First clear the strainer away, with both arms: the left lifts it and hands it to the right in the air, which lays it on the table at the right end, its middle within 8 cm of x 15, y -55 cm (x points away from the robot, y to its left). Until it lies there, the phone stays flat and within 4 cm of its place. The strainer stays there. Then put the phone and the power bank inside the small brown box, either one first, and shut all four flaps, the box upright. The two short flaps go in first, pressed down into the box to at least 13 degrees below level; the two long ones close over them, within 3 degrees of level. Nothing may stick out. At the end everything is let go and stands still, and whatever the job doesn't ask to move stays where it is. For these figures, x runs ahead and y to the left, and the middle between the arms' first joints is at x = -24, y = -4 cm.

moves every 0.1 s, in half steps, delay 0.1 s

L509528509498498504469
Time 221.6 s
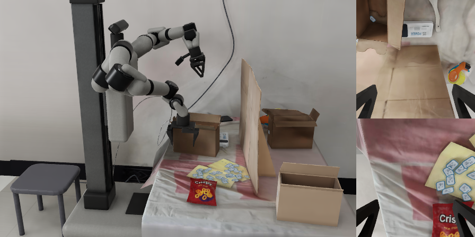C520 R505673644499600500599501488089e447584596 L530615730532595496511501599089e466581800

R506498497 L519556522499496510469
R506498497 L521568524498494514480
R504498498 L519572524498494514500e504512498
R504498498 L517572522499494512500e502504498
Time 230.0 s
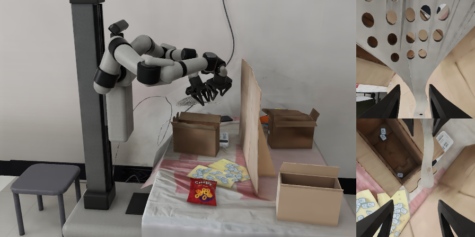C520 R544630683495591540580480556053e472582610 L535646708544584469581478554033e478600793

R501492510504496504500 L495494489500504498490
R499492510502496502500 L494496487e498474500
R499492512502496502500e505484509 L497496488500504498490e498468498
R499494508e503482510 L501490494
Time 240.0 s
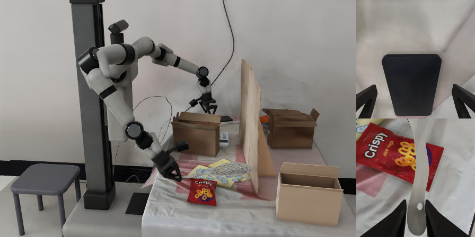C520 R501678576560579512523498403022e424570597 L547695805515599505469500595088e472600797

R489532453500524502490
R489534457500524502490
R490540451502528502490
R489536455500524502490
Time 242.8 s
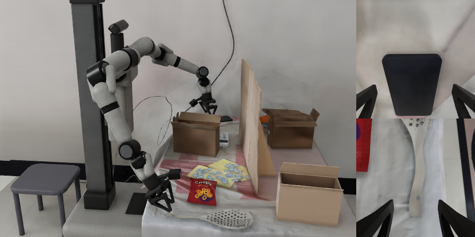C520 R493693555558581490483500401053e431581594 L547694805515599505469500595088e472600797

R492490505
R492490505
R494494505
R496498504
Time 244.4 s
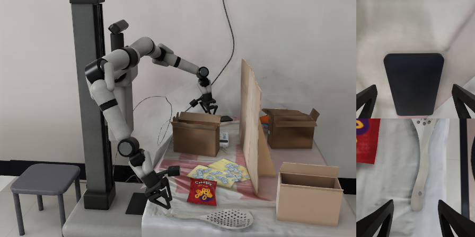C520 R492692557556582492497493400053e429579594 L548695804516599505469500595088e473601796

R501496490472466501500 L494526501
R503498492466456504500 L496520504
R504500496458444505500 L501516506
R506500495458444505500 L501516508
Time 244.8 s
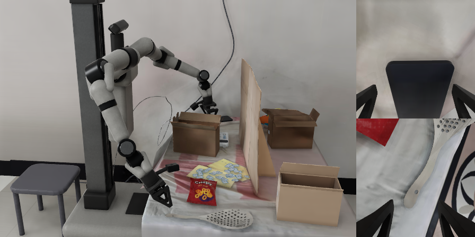C520 R491691556556583492531470410053e430579594 L549699803516599505470500595088e474604795

R506498497476470501500 L498512504
R508496497478472500500 L496510502
R506498497472462501500 L496510504
R506498497468454502500 L499514506
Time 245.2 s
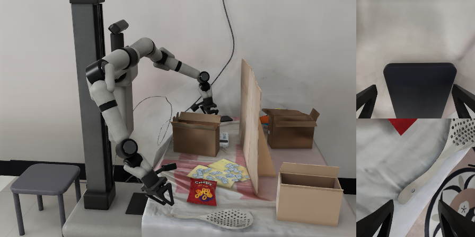C520 R491691556555583491555455429053e430580594 L549701803516599505470500595088e474605795

R506498497468454502500 L499514506
R506498499480472500500 L496510502
R506498499494492497500 L492510503
R506498499 L492508503
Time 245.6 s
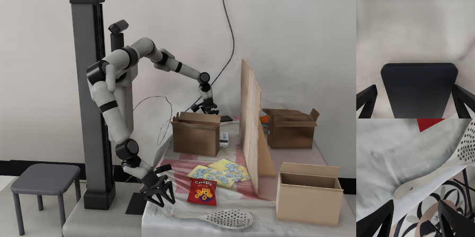C520 R491691555556583491571447453053e431581594 L550702804516599505469500595089e475607794

R506498499 L492508501
R506500499 L492508501
R504500500 L492508503
L492508503
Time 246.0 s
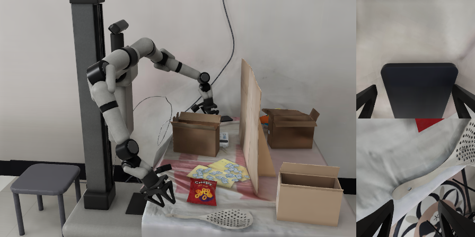C520 R491691555556582490570446454053e431581594 L550702804517598505469500595089e475607794

L492506501
L492506501
L492508501
L491504505
L491502509
L491508509
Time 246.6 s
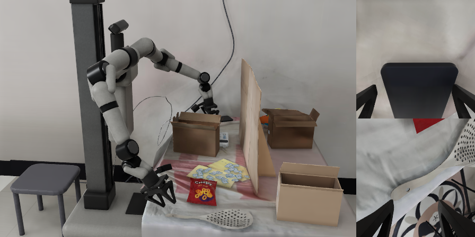C520 R491691555557582490570446454053e431581594 L550702804517598505469501595089e475607794

L493512507
L493512507
L496506500
hold
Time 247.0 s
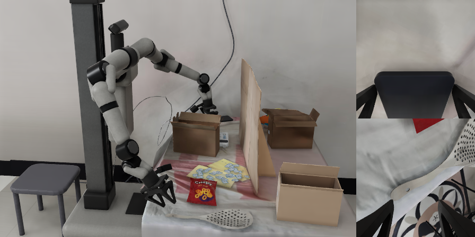C520 R491691555557582490570446454053e431581594 L549704805516599505469500595089e475608794

hold
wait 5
L502498500500502500460
L502498500500502500460
L504498498500500500460
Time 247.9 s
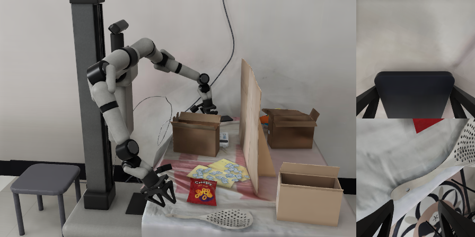C520 R491691555557581490570446454053e431581594 L549704805516599505469500595081e475608794

L504498498500500500460
L504498498500500500460
R513488525502490500480 L500470486498502500490
R524476552502478500480 L499444474496502500490
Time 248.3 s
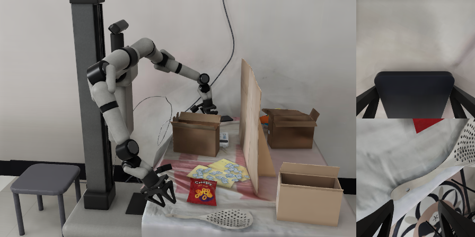C520 R492691556557581491570445454049e431581594 L549704805515599504469500595081e475607794

R532468569502472500489 L499428470494504499490
R527468565502474500500 L505426471493506495490
R521470560502474502500 L500436462490508497490
R521470564502474502500 L494450446486510500490
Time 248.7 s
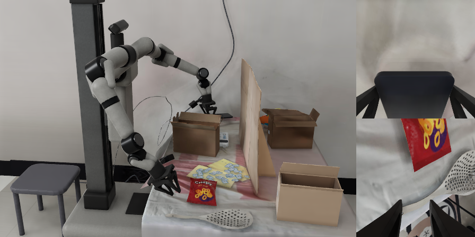C520 R498686568559580502576445466033e429577595 L546694796514599497473507596081e472600797

R523470566500474500500 L489456441484510500490
R521470566500474500500 L491452439484510500490
R519472564500474502500 L492448443484510500490
R510482539500484502500 L500462466490506497490
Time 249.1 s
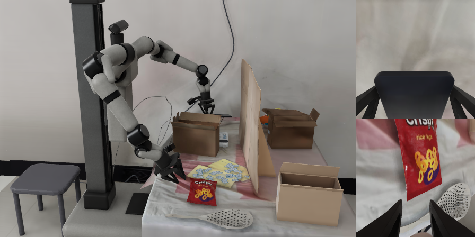C520 R503680581559580513581444480033e427574596 L543688784511598486480516597081e470595798

R511482541500484500500 L498464464490506497490
R514478553500478502500 L489460455486508500490
R522470570502472500500 L489450437482510498490
R515480543500482500500 L498462462490506497490
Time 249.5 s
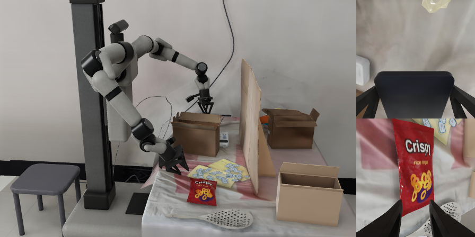C520 R506676590557580521582444490033e426572596 L540683774510597477485525596081e469592798

R511482543500484500500 L496464464490506497490
R514478557500478500500 L491460453486508500490
R522468574500472500500 L487450437482510498490
R515480543498482500500 L496464460490506497490
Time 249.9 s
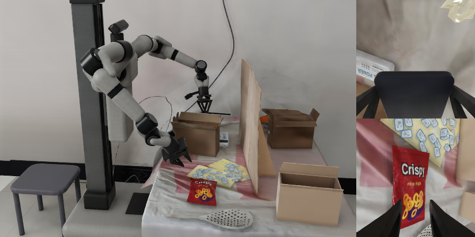C520 R509672600554579529583444501033e426570597 L538678765508594468490533594081e467590799

R517478544500482498500 L494464464490506497490
R516476557500478500500 L489460453488508499490
R522468572500474498500 L485452437482510500490
R518476550500482498500 L493462458488506497490
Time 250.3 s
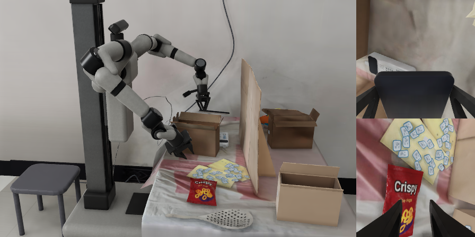C520 R512667610550579536581443511033e426570597 L535672756506591460495540591081e467587799

R511482545498482500500 L492464461490506497490
R512478555498478500500 L487460451486508500490
R522466572500472498500 L485452435482510498490e494496503
R516478551500482498500 L493464458488506497490
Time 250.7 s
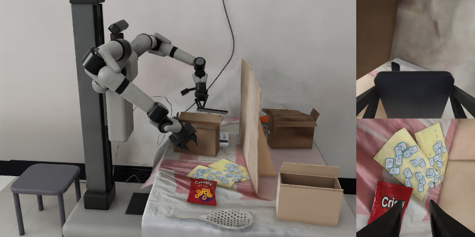C520 R515662620546578543578442522033e427570597 L532666746503587451500549587081e466586799

R511482545498482498500 L490468461490506499490
R512478555498478498500 L483468458488506501490
R518468568498474498500 L479458440484510502490
R512476551498482498500 L487466457490508499490
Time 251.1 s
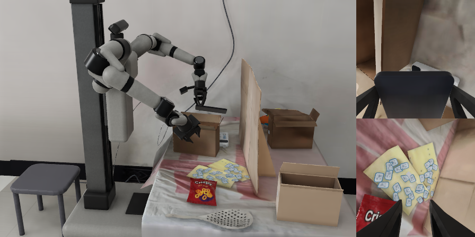C520 R518658631541577549574441532033e430570597 L529661737500583444503556583081e466586799

R509480547498482498500 L489468459490506497490
R510476555498478498500 L484462445486508500490
R516466571498474496500 L480456432482510500490
R510478551498482498500 L489468455488506499490
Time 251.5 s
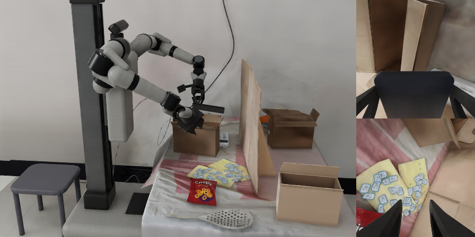C520 R521653641536576554568439541033e433571597 L525656728496578438507562578081e466586799

R507482547498482500500 L487470453488506499490
R508476557498478500500 L484468445486508500490
R516466571500474496500 L478460430482510500490
R509476547500484498500 L487468451486506500490
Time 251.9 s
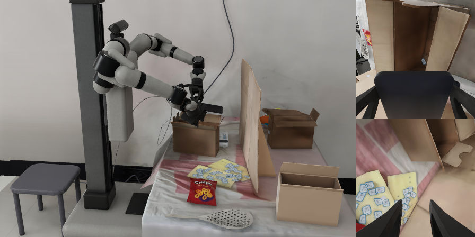C520 R523649652529576558561439551033e437572597 L521652719492573432511568572081e467587798

R505480548498484498500 L487472453488506499490
R506476556498480498500 L482470444486508500490
R512466573500474496500 L474464426482512500490
R506478550500482498500 L485474451488508499490
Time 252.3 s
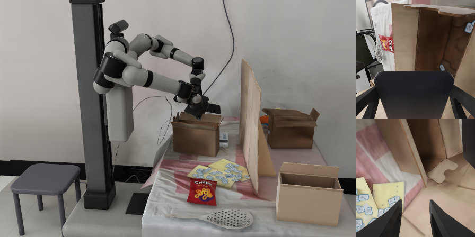C520 R525644662523576561552438558033e443574597 L518648709487567427514574565081e469589798

R505480546498484498500 L498484480
R508478551496482498500 L502490496
R511468565498478498500 L502490500
R506476550500482498500 L502490498
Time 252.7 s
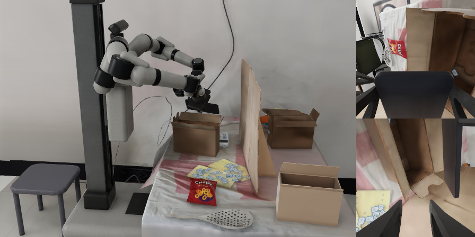C520 R527639673516576563543437564033e449575599 L516646704485564425516577562081e471591797

R506484534498488498500 L502490498
R503486530498490498500 L502494498
R506484532498490498500e523514506
R501486528498490500500e521514504
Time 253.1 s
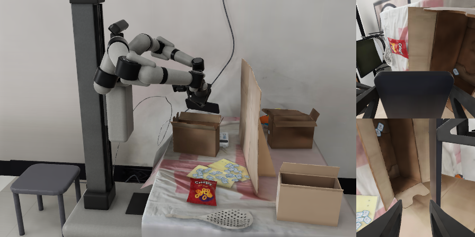C520 R528636680512576564536437568033e455577600 L516646704486564424516577562081e471591797

R500492522500492500500
R496500519500492502500
R498500514498494500500
R499500508
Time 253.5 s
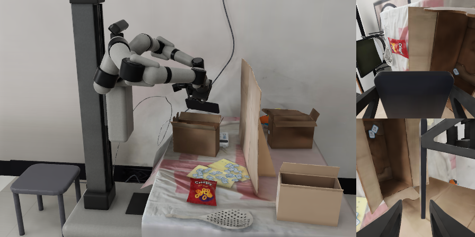C520 R529633685509575565532436570033e458578601 L516645704486564424516577562081e471591797

R501496508498496500500
R501496508
R501494510498496500500
R501498506
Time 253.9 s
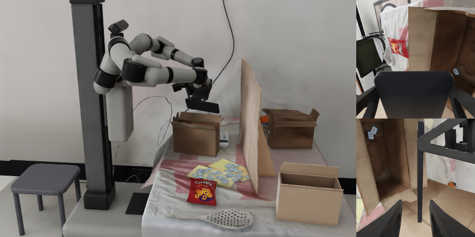C520 R529633687507575565530436571033e459579602 L516645704486564424516577562081e471591797

R500498504
hold
hold
hold
R503512512
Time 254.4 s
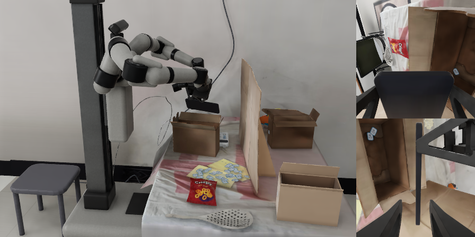C520 R529633688506576565530436571033e460580602 L516645704486564424516577562081e471591797

R505522526
R505526530
R502522522
R502520514
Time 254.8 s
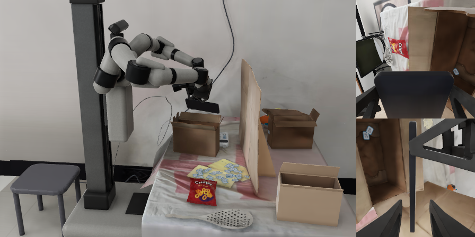C520 R530635692507576565528436572033e463581604 L516645704486564424516577562081e471591797

R501522510
R501520510
R501516508
R503514506
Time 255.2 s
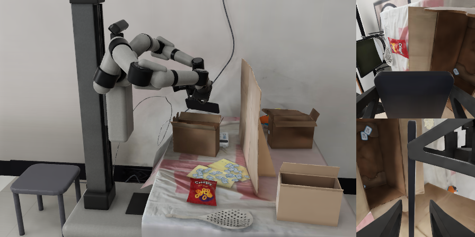C520 R530637694506576564528437572033e465583604 L516645704486564424516577562081e471591797

R503514506
R501514506
R501514506
R500512504
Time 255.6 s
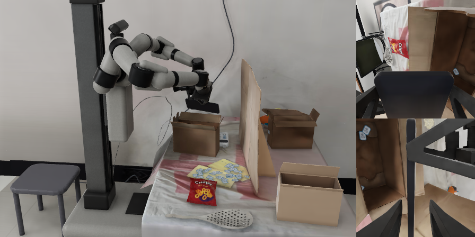C520 R530639695507576564528437572033e466584605 L516645704486564424516577562081e471590797

R500508502500502500467
R500506500500502500467
R500506500500500500480
R500502502502500500493
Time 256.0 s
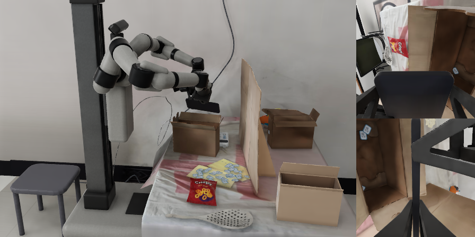C520 R530640695507577564529437572008e466585605 L517645704486564424516577562081e471590797

R498502504502500500493
R498502504502500500493
hold
hold
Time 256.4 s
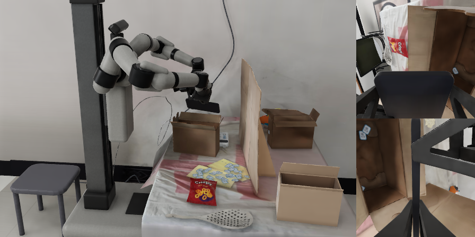C520 R530640695507576564529437572008e466585605 L517645704486564424516577562081e471590797

hold
hold
L500500500500500500514
L500500500500500500510
L500500500500500500509
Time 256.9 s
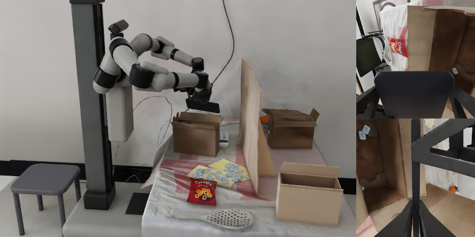C520 R530640696507576565529437572008e466585605 L517645704486564424516577562083e471590797

hold
hold
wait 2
L505482524
L509464547
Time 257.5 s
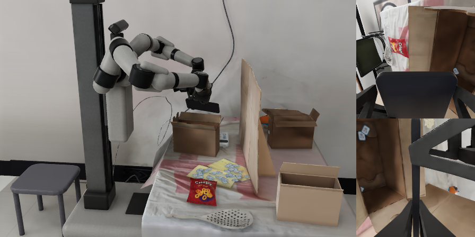C520 R530640696507576565529436571008e466585605 L516645704486564424516577562088e470590797

L517450563
L517466546
R494506501484500504493 L522502534505486508500
R488512501468498506493 L528526531508474517500
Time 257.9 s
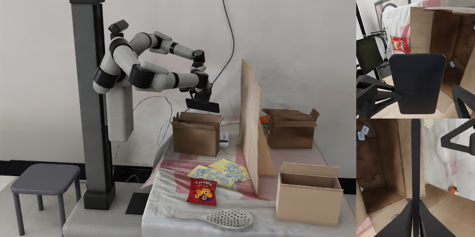C520 R530641696507577564530438572008e466585605 L518637713486563424515577562088e467584798

R481508510463494508493 L534546532513468523500
R482502518465492508493 L537550526513468523500
R486506516463494508493 L541550526514468521500
R487510511463494508493 L539550522512468521500
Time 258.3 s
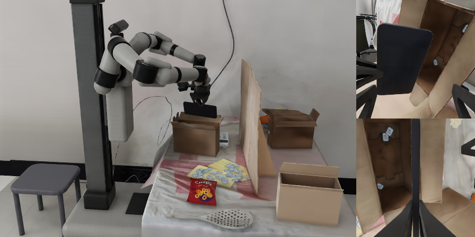C520 R527644696501591542531459586008e470581609 L524645718492566426490574567088e467585798

R489524509463496508493 L539548524513468523500
R493530511462496506493 L539550528513468523500
R495550511467496508493 L539550528513468523500
R499562510470496505493 L539550528513468523500
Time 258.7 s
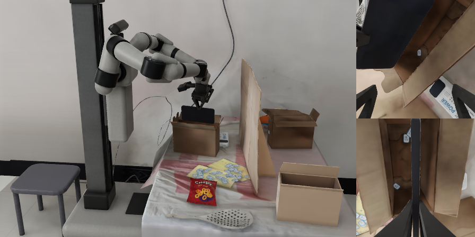C520 R525650698495598518530484594008e477580617 L532654722498571430463565567088e469587797

R500572502482498504493 L533544525510474521500
R498572500494496503493 L527538521508478517500
R498576496 L524536519508480515500
R500548498 L512526515507488511500
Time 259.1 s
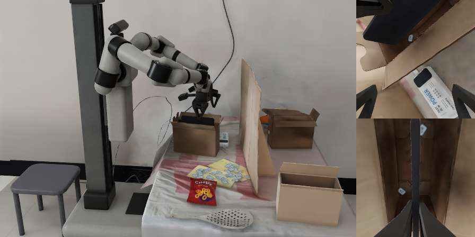C520 R526664698493600507529495596008e482586622 L539661726501575433444556562088e471589796

R496546500 L516530514508484513500
R496558504 L524540519508478519500
R500550504 L522538520508480517500
R496554500 L522540518508480517500
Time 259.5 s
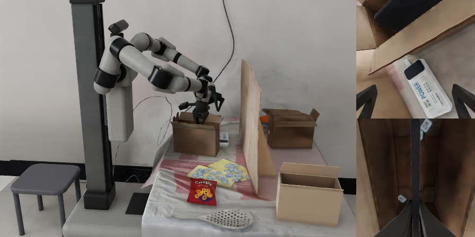C520 R526675697493600507530495595008e483591623 L544667729502578437432547556088e473592795

R496558504 L528546517510474521500
R498546504 L534556520513470525500
R494530505 L530556519511470527500
R496512504500498500514 L530554515511470525500
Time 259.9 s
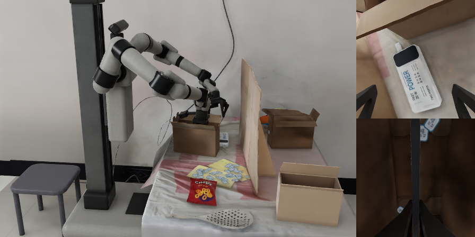C520 R525685696492599507530496595008e484597624 L550675733501582443416533544088e476596793

R500504504500500500512 L530552515511470525500
R502470502500500498510 L530548513511472523500e520538482
R500440498 L528546513509472523500e520540480
R498446498 L513534509506482517500
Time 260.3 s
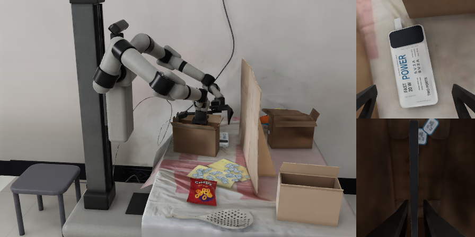C520 R524683698492599508529495596018e484596624 L556685736500586449405516527088e481602789

R505446491 L509536509506482517500
R501438490 L515538510508476521500
R497450492 L515526508506480515500
R505442493 L504510500501494506500
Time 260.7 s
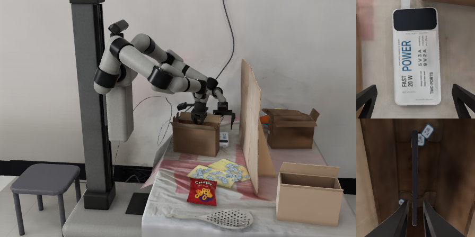C520 R525672697493599508529495596018e482590622 L559692738497588453401503512088e484606786

R499442490
R499440490
R503460494 L498502504
R499472492 L498502502
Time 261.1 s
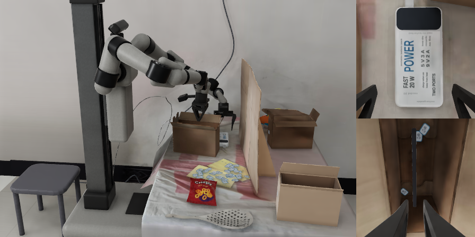C520 R525662696494600508529495595018e481584621 L560692738496588453401502511088e484607785

R497470494
R497468494
R500470496
R498478496
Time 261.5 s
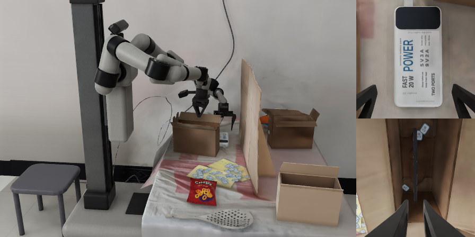C520 R526657696493599507530495595018e480582620 L560692738496588453401501511088e484607785

R498482496
R498482496
R498484496
R498484496
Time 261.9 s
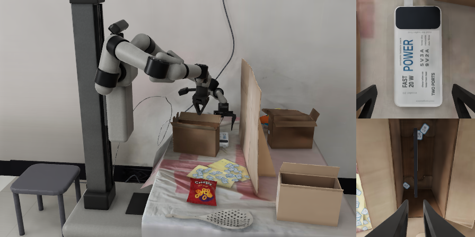C520 R526654695493599507530495595018e479580620 L560692738496588453401501511088e484607785

R498486496
R498486496
R498490498
R498492498
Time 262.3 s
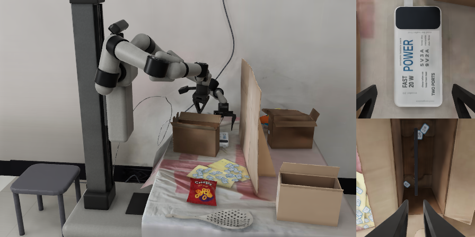C520 R526652695493599507530495595018e479579620 L560692738496588453401501511088e484607785

R496496498
R496496498
R496496498
R498496498
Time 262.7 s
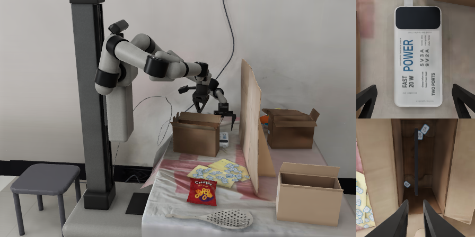C520 R526652695493599507529495595018e479579620 L560692738496588453401501511088e484607785

hold
hold
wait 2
L495518491
L490536481
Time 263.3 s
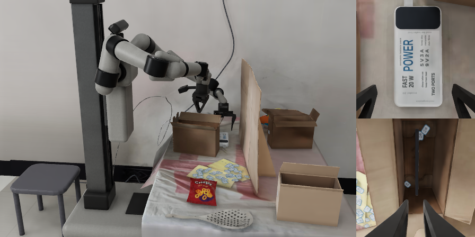C520 R525652695493599507529496596018e479579620 L560693738496588453401501511089e484608784

L487544477
L494538481
L498532486
L500530486
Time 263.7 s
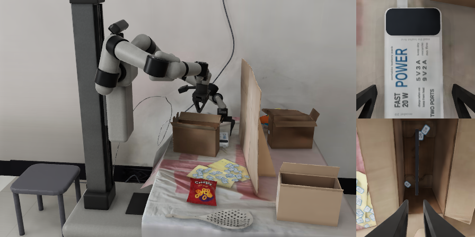C520 R525652695493599507529496596018e479579620 L558699734495588452401500512089e485611783

L499520490502500500460
L500508496502500500460
L502502502502500498460
L502502504502500498460
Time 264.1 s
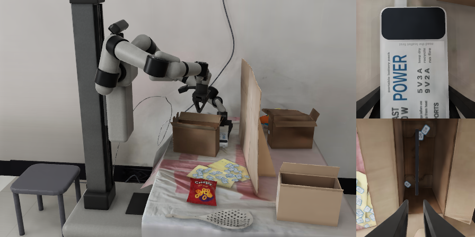C520 R525652695493599507529496596018e479579620 L557703732494588452401500512068e486614781

L502502504502500498460
L502502504502500498460
L501472512500496500490
L498442518498494502490
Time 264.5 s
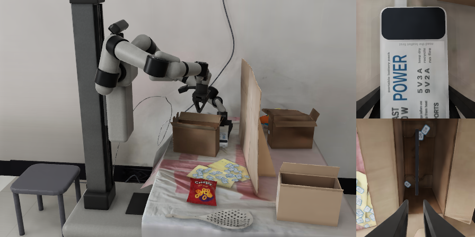C520 R525652695493599507529496596018e479579620 L557703732494588453401499512069e485613782

L502434520498492502490
L506442538494484505490
L494456551487476513490
L482460556486470520490
